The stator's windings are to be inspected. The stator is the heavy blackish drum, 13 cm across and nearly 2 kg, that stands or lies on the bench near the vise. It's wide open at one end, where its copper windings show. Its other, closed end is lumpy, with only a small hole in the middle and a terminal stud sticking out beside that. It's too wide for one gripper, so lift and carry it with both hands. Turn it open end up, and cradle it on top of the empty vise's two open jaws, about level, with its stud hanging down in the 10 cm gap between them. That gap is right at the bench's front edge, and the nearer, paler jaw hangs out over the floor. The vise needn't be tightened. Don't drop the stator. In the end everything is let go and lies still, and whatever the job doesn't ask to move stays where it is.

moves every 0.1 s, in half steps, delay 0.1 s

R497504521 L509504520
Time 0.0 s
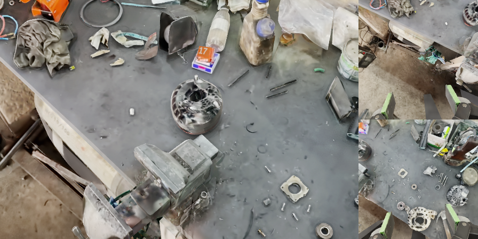C558 R583642311507588548599499489088e552599165 L408643335507588546599500485087e403597186

R495510545 L517510541
R490516567501496502500 L529516561502502499500
R488518572501494502500 L532516567501504497500
R487516570502494504500 L533514564501504497500
R491510542 L521508539
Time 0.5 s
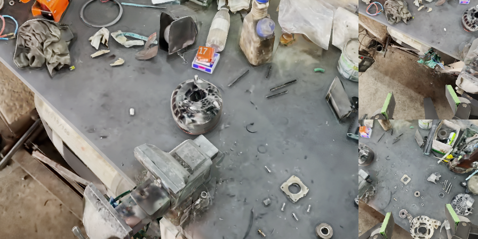C558 R581645324505587548600499492088e556589175 L414646347508588547599500483087e402588197

R491510542504492503500 L522510538503504496500
R486514551504486503500 L528514544505508496500
R481524571504486505500 L538524562505512496500
R490516549502492504500 L525516543501506497500
R488510541504490505500 L522508536503506496495
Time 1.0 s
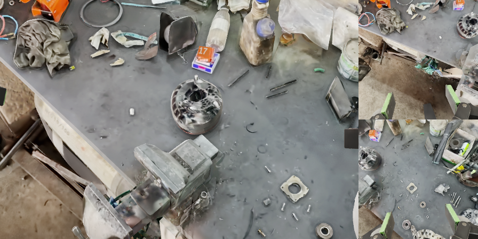C558 R577650338499586550600501500088e562581188 L421650359513587548597498477087e400580211

R484514545504484505500 L527512538505510496495
R477528568505482506500 L542526555504514494500
R487520548502490504500 L526520541503508496500
R486514540503490505500 L523512534505506496487
R479516545504484505500 L532516534505510496487
